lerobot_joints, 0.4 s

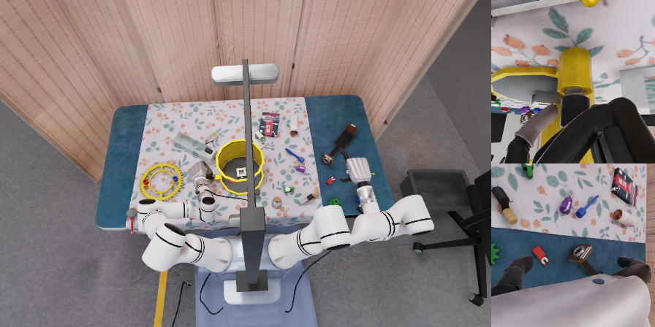R joints 6 -65 3 -90 -86 86 -5, 345 -414 182, 50 40 -77, 84 1 55, 102, tips -12 71 143, -18 159 148, -26 82 95, -39 82 75, -57 86 66. L joints -41 -109 -33 -104 19 92 52, 415 158 71, 37 -67 -64, 87 50 -2, 35, tips 16 92 118, 38 129 141, 39 81 90, 54 82 79, 65 87 60. Camera -183 14 1245, 48 -2 -88, -6 -100 -2
{"right_j1.pos": 5.7, "right_j2.pos": -65.3, "right_j3.pos": 3.1, "right_j4.pos": -89.9, "right_j5.pos": -85.8, "right_j6.pos": 85.8, "right_j7.pos": -5.0, "right_grip.pos": 100, "right_thumb_x.pos": -12.3, "right_thumb_y.pos": 71.1, "right_thumb_z.pos": 143.4, "right_index_x.pos": -18.4, "right_index_y.pos": 158.8, "right_index_z.pos": 147.6, "right_middle_x.pos": -26.5, "right_middle_y.pos": 82.1, "right_middle_z.pos": 94.8, "right_ring_x.pos": -39.4, "right_ring_y.pos": 82.3, "right_ring_z.pos": 75.3, "right_little_x.pos": -56.5, "right_little_y.pos": 86.3, "right_little_z.pos": 66.3, "left_j1.pos": -41.1, "left_j2.pos": -108.9, "left_j3.pos": -32.6, "left_j4.pos": -103.6, "left_j5.pos": 19.2, "left_j6.pos": 91.9, "left_j7.pos": 51.6, "left_grip.pos": 35, "left_thumb_x.pos": 16.4, "left_thumb_y.pos": 91.8, "left_thumb_z.pos": 118.2, "left_index_x.pos": 37.6, "left_index_y.pos": 128.8, "left_index_z.pos": 140.7, "left_middle_x.pos": 38.9, "left_middle_y.pos": 81.4, "left_middle_z.pos": 89.9, "left_ring_x.pos": 54.2, "left_ring_y.pos": 82.2, "left_ring_z.pos": 78.5, "left_little_x.pos": 65.1, "left_little_y.pos": 87.1, "left_little_z.pos": 60.3}

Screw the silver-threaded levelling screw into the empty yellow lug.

{"right_j1.pos": 5.7, "right_j2.pos": -65.3, "right_j3.pos": 3.1, "right_j4.pos": -89.9, "right_j5.pos": -85.8, "right_j6.pos": 85.8, "right_j7.pos": -5.0, "right_grip.pos": 100, "right_thumb_x.pos": -12.2, "right_thumb_y.pos": 71.1, "right_thumb_z.pos": 143.4, "right_index_x.pos": -18.4, "right_index_y.pos": 158.8, "right_index_z.pos": 147.6, "right_middle_x.pos": -26.5, "right_middle_y.pos": 82.1, "right_middle_z.pos": 94.8, "right_ring_x.pos": -39.4, "right_ring_y.pos": 82.3, "right_ring_z.pos": 75.3, "right_little_x.pos": -56.5, "right_little_y.pos": 86.3, "right_little_z.pos": 66.3, "left_j1.pos": -52.4, "left_j2.pos": -121.5, "left_j3.pos": -41.6, "left_j4.pos": -91.9, "left_j5.pos": 13.6, "left_j6.pos": 108.8, "left_j7.pos": 47.8, "left_grip.pos": 41, "left_thumb_x.pos": 16.3, "left_thumb_y.pos": 92.0, "left_thumb_z.pos": 117.9, "left_index_x.pos": 37.6, "left_index_y.pos": 128.3, "left_index_z.pos": 140.6, "left_middle_x.pos": 38.9, "left_middle_y.pos": 81.4, "left_middle_z.pos": 89.9, "left_ring_x.pos": 54.2, "left_ring_y.pos": 82.2, "left_ring_z.pos": 78.5, "left_little_x.pos": 65.1, "left_little_y.pos": 87.1, "left_little_z.pos": 60.3}
